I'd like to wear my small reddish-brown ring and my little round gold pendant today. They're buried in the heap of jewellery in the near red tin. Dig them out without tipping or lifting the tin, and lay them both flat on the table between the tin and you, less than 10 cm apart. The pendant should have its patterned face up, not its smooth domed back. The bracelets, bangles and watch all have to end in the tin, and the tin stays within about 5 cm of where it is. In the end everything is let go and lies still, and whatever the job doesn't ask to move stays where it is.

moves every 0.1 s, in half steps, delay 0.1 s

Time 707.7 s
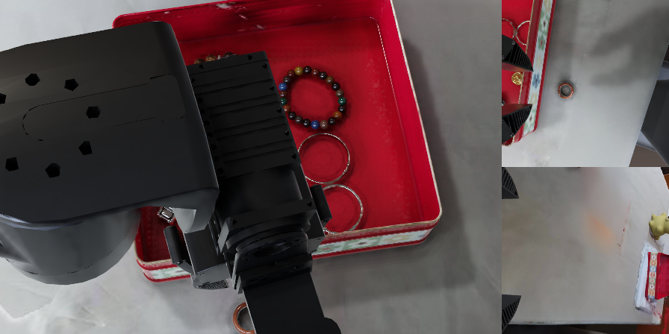C572 R611637308472558576593498536094e606649207 L497653282500600499403500476035e412583282

L499492510
L498496504
hold
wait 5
L502502504500502500500e500502500
L507508514500508498500e502508502
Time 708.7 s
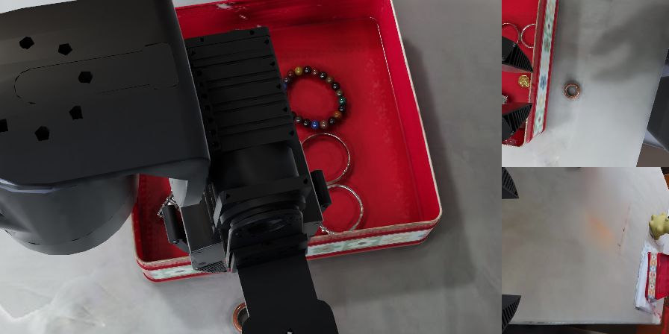C572 R611637308472558576593498536094e606649207 L497652284500600499403500477035e411583282

L512520527502514496500e504518504
L511532537500518498500e507526508
L507542542498522500500e511530507
L499550544500524500500e511532507
L491554541500522502500e506532506
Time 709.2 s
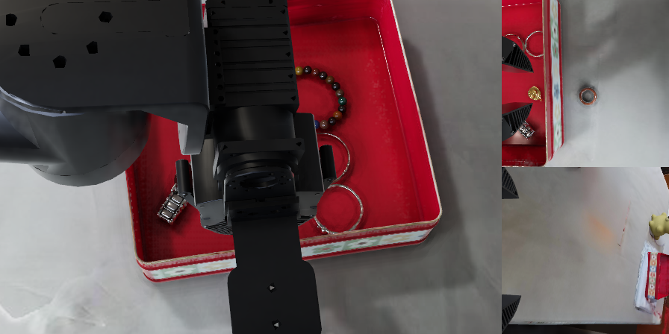C572 R611637308472558576593498536094e606649207 L499660294502600501400502495035e413588283

L486552533498520504500e508530505
L486544523496516502500e508524503
L489530513498510502500e504516502
L496514504e504508502
L500506498
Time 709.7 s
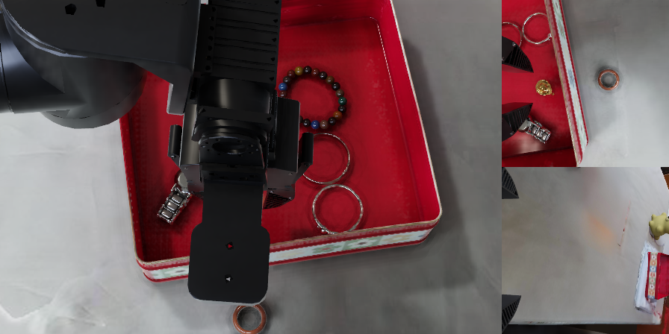C572 R611637308472558576593498536094e606649207 L496668300500600500400500507035e414593283

L502504498
hold
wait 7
L500518498500506500500e502506502
L499554490500518500500e508514503
L497564484498520500500e510516503
